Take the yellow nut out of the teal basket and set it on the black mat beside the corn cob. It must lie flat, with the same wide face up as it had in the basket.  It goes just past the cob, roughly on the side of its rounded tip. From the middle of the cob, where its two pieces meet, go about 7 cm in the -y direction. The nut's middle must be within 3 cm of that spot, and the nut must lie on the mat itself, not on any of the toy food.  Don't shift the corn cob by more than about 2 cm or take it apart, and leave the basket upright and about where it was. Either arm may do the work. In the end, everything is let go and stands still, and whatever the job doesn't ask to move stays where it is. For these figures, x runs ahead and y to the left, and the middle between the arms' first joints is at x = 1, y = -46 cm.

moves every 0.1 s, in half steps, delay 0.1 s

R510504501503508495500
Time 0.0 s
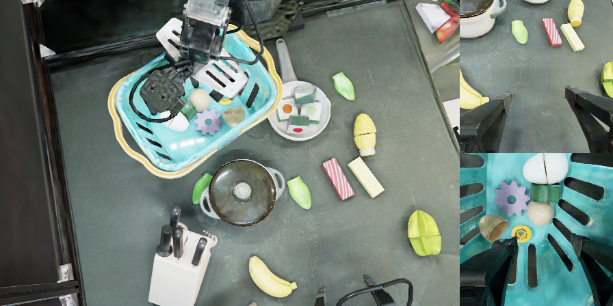C575 R492670330489599501424491564059 L548670245494559581595478523058

R520510503508516492500
R528516503509524488489
R532516498510526486489
R524512494507522487493
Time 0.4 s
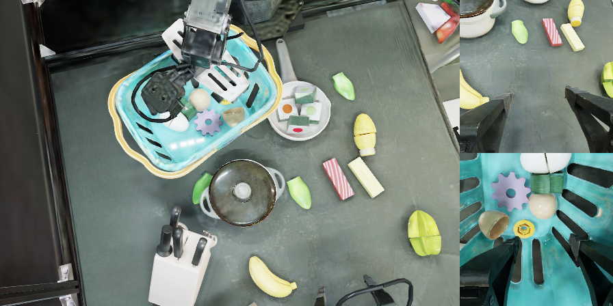C575 R495672331495600507430492570052 L548670245494559581595478523058

R522514493506518491493
R519514490504516493494
R520516493504514493500
R514512493502510494500
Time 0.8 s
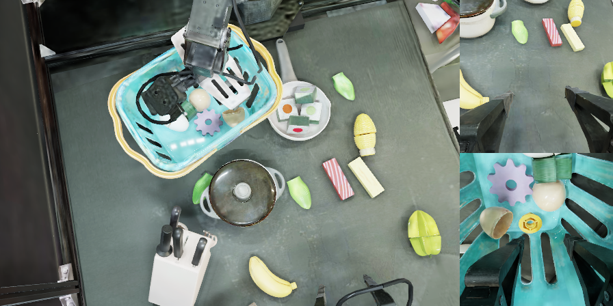C575 R499676332502599512437492577043 L548670245494559581595478523058

R512514495501506498500
R509516496
R511520499
R508520500
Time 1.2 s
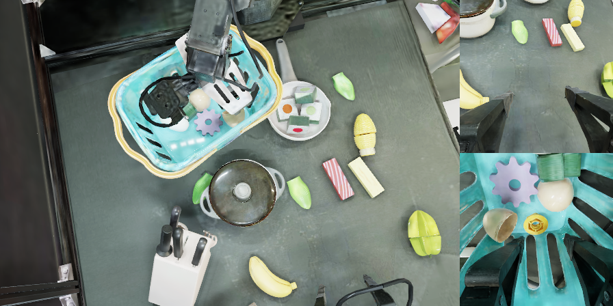C575 R501678331504599512439492579043 L548670245494559581595478523058

R508518500
R506518500
R506516500
R504516499
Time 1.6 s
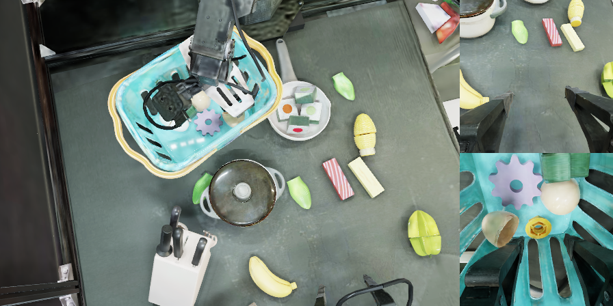C575 R501681331504599512439492579043 L548670245494559581595478523058

R504514499
R504512501
R506512502
R503512503
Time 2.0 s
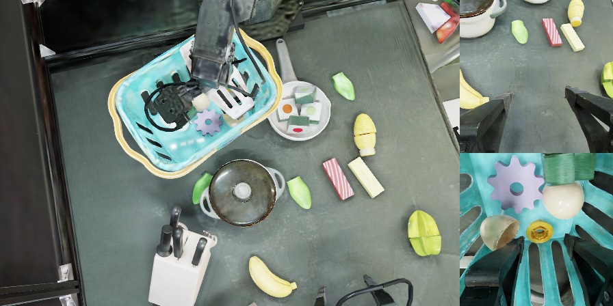C575 R502683331504599512439493579043 L548670245494559581595478523058

R504510499
R504510501
R504510501
R504510501
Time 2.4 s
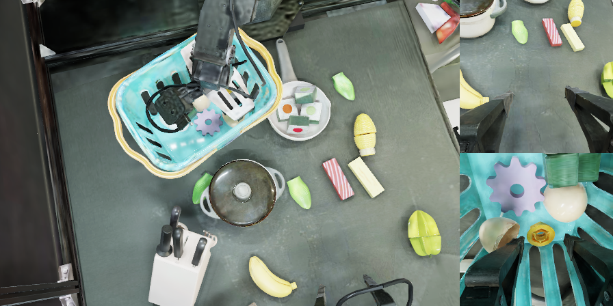C575 R502685331504599512439493579043 L548670245494559581595478523058

R503510503
R504510501
R504510501
R502506499500504500495
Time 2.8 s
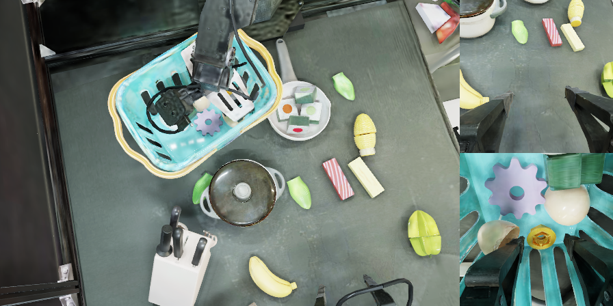C575 R502686331504599512439493579043 L548670245494559581595478523058

R503504497501504498495
R503502497
hold
hold
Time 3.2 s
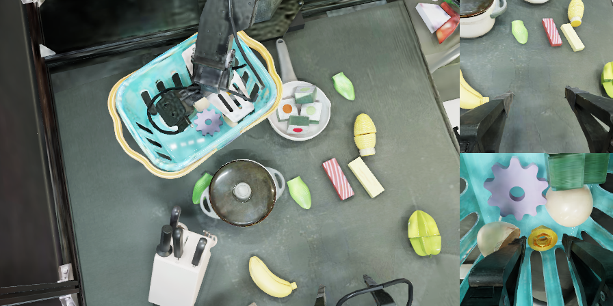C575 R502687331505599513440493579039 L548670245494559581595478523058

hold
hold
hold
R499498496
R499498496
R499498498
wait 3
R499500498499500502486
R499500498499500502486
R498500499500498500491
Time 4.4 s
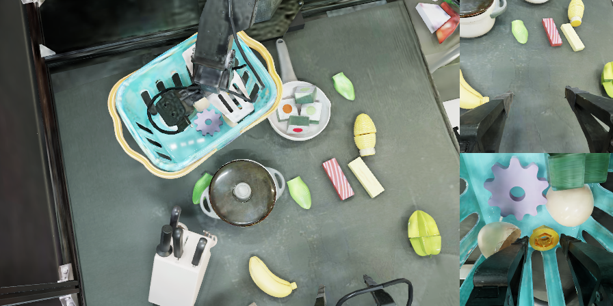C575 R502687331505599513440493580033 L548671245494559581595478523058

R501500498500498500492
R501500498500498500492
R501482498
R498460493
R501428496
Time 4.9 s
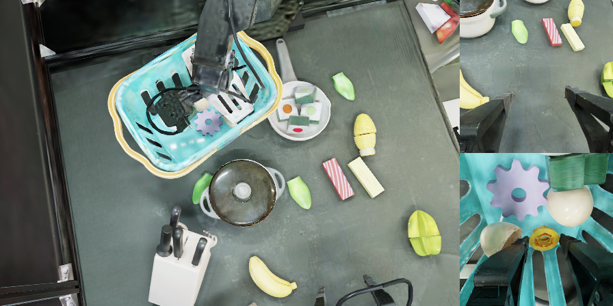C575 R502685330505599513440493580033 L548671245494559581595478523058

R503408497
R512392493498490499490
R521384489499482502490
R535386484499472502490
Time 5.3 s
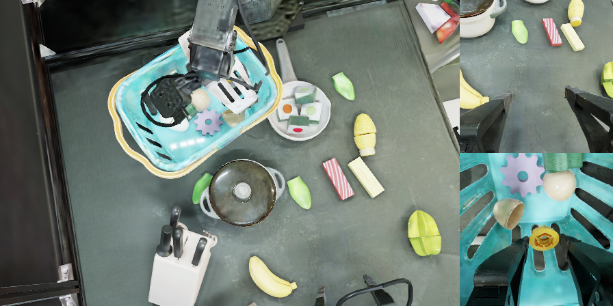C575 R503670329505599513438493578033 L548671245494559581595478523058

R547392477498464499490
R557406471498460499490
R562414469498458499490
R570420460500458500490
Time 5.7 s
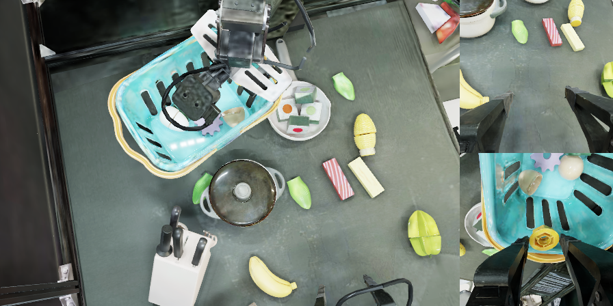C575 R511652325502599513424493564033 L548671245494559581595478523058

R575422457500460500490
R575432457500466500490
R573440459500472500490
R544462474500484500490
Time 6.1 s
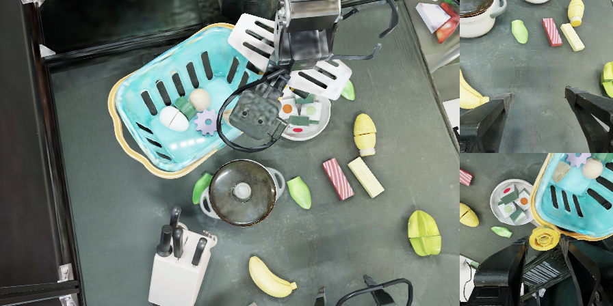C575 R523640318499599513411493545033 L548671245494559581595478523058

R520482489500494500490
R503492497
hold
hold
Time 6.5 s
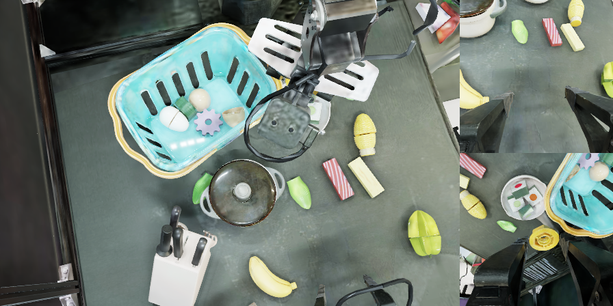C575 R527637316498599513409493540033 L548671245494559581595478523058

hold
hold
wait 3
R511512497500494500490
R537540493500478500490
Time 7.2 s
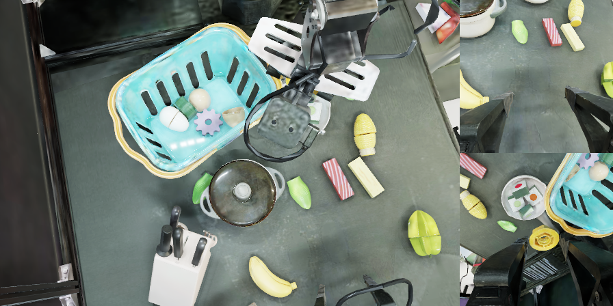C575 R528636316498599513409493541033 L548671245494559581595478523058

R574582494500456500490
R608622507502436501490
R625648526504424501490
R626654549504420501490
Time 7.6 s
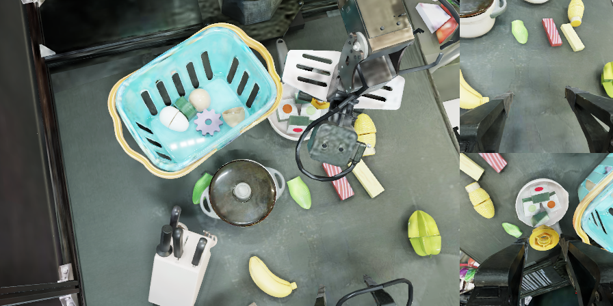C575 R541650314495599511402493516033 L548670245494559581595478523058

R610644564502424501490
R584620567502436501490
R548584554503456503490
R518544534503478503490
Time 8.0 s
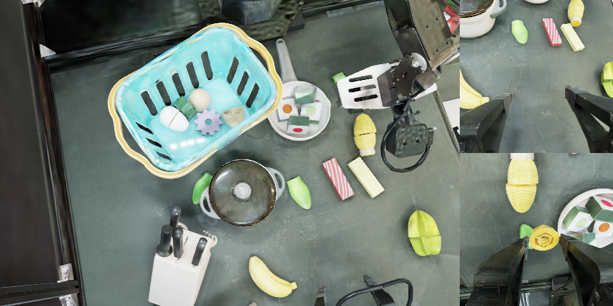C575 R559672323491599508404494474033 L548670245494559581595478523058

R497520518503492503490
R493510511
R491510512
R491508510
R493508511
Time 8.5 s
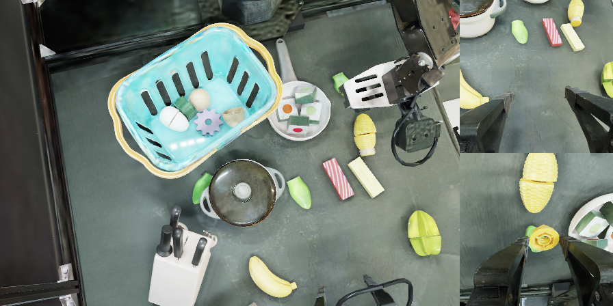C575 R561675324490599508405493469033 L548670245494559581595478523058

R494506509
R497504505
hold
hold
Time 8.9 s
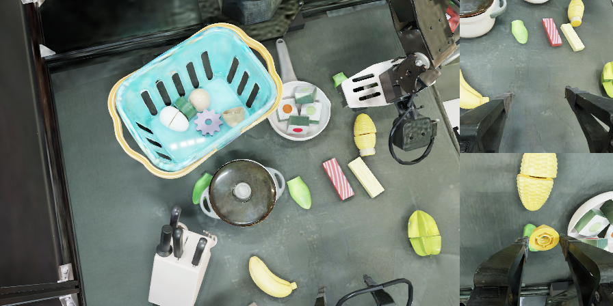C575 R560676325489599509405493468033 L548670245494559581595478523058

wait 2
R497508503
R494518509
R494516507
R497516503
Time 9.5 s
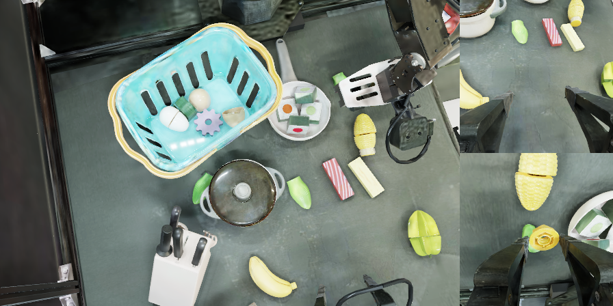C575 R560677326489599509406493468033 L548670245494559581595478523058

R498518501
R498520501
R499518502
R498516501
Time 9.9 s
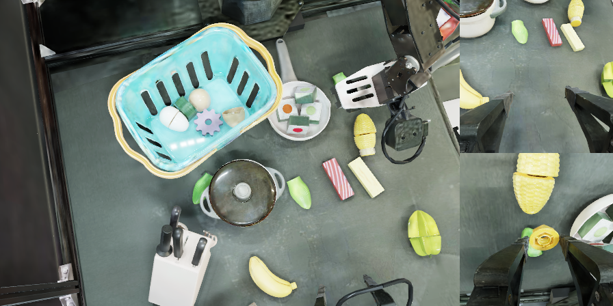C575 R559680327489599509406493468033 L548670245494559581595478523058

R499514502
R499514502
R498512499
R498512499
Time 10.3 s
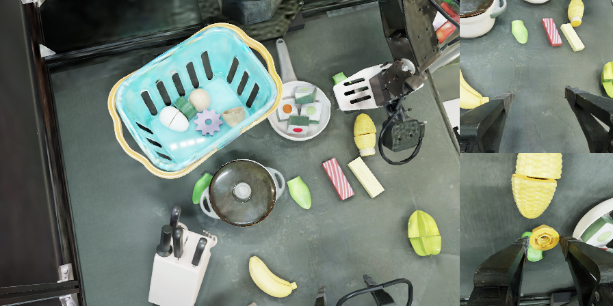C575 R559683327489599509406493468033 L548670245494559581595478523058

R500510500
R500510500
R499510502
R500506500
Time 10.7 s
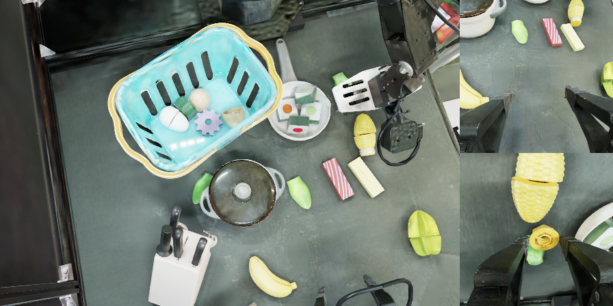C575 R559685327489599509406493468033 L548670245494559581595478523058

R498508499
R500508500
R499510502
R499510502
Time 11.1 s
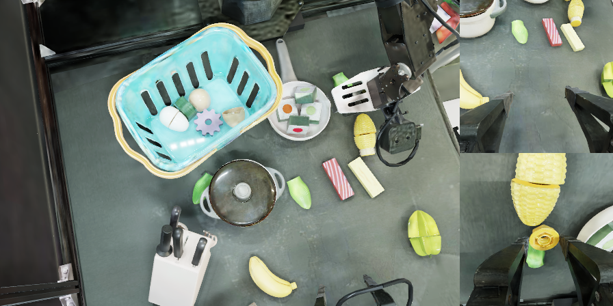C575 R559686327489599509406493468033 L548670245494559581595478523058

R498510499
R498506499
R501504498
R503502497
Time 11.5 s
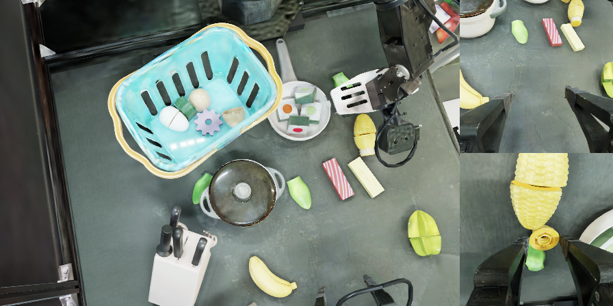C575 R559687327489599509406493468033 L548670245494559581595478523058

R503500497
R503498495
R503498495
R503498495
R503496495
R503496495
R503498495
R505498495
R503498497
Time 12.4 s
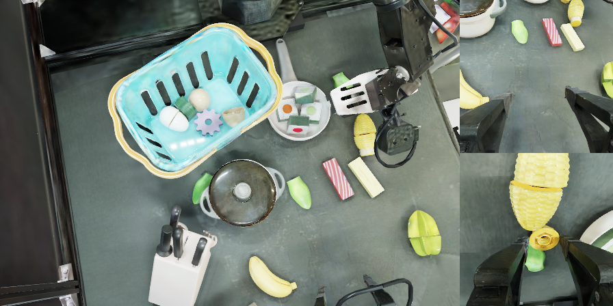C575 R559687327489599509406493468033 L548670245494559581595478523058

R503498497
hold
hold
hold
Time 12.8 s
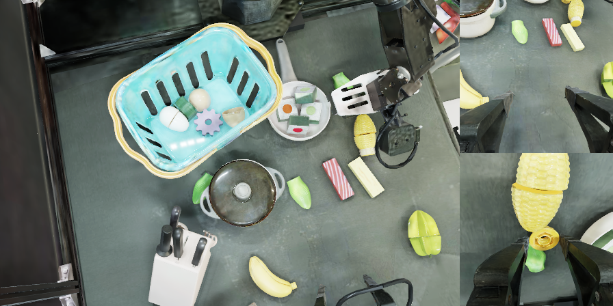C575 R559687327489599509406493468033 L548670245494559581595478523058

hold
R500500500500500500514
R498500499500500500508
hold
hold
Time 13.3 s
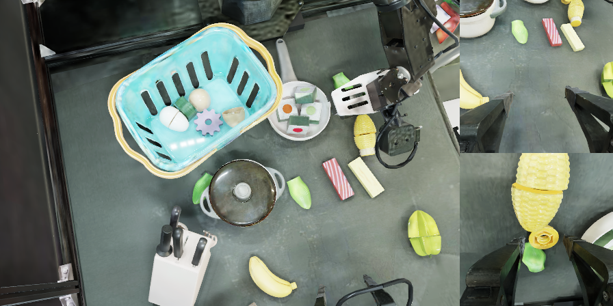C575 R559687327489599509406493468042 L548670245494559581595478523058

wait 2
R502488499
R503476495
R505448495
R503424495
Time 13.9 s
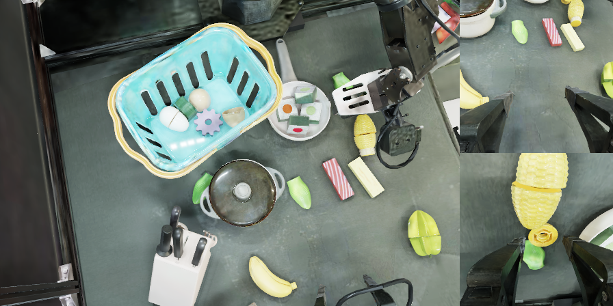C575 R559685326489599510406492468041 L548670245494559581595478523058

R502418499
R500420500
R500434500
R499446502
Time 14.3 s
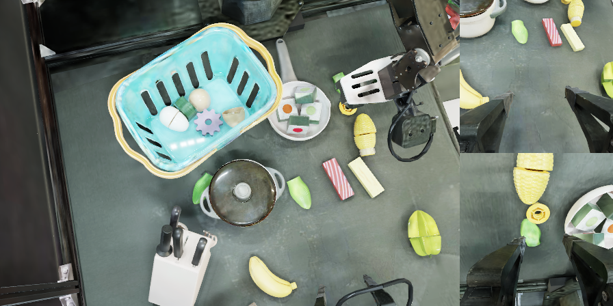C575 R559673326488599509406492468041 L548670245494559581595478523058

R500466500
R502482499
R505492497
R504494499
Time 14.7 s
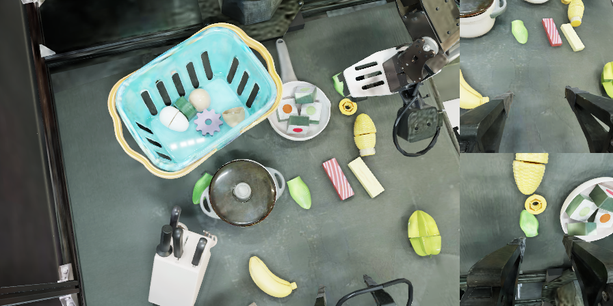C575 R559668327488599509406492468041 L548670245494559581595478523058

R502494499
R502496499
R502496499
hold
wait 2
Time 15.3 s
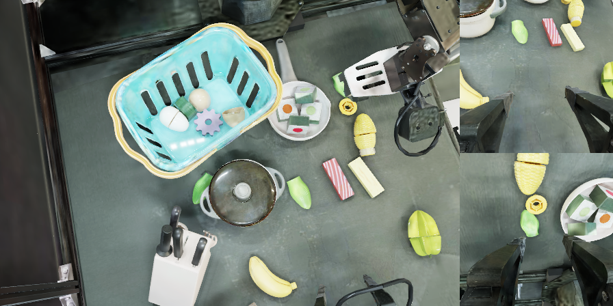C575 R559668327489599509406492468041 L548670245494559581595478523058

hold
hold
hold
hold
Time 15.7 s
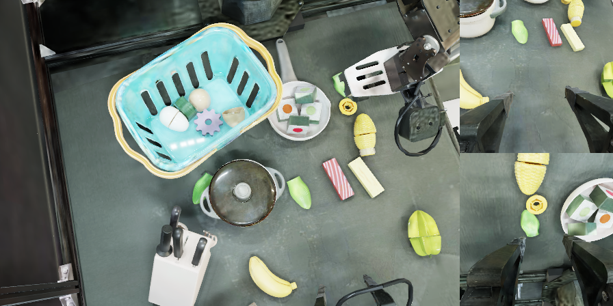C575 R559667327489599509406492468041 L548670245494559581595478523058

hold
hold
hold
hold
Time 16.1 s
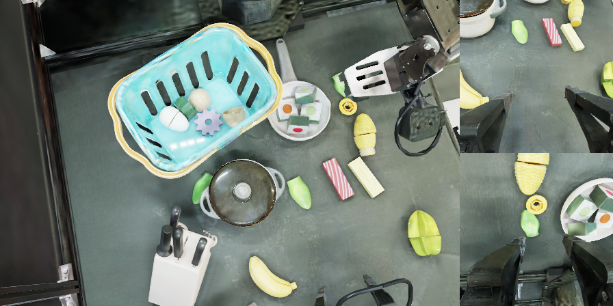C575 R559667327489599509406492468041 L548670245494559581595478523058

hold
hold
hold
hold
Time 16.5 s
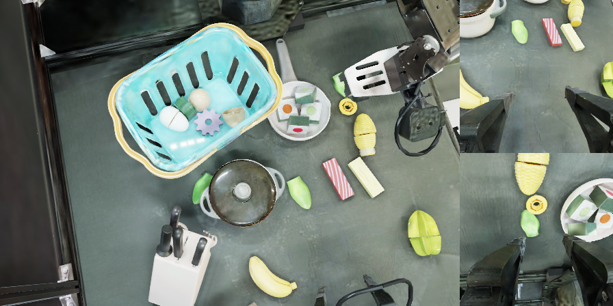C575 R559667327489599509406492468041 L548670245494559581595478523058

done
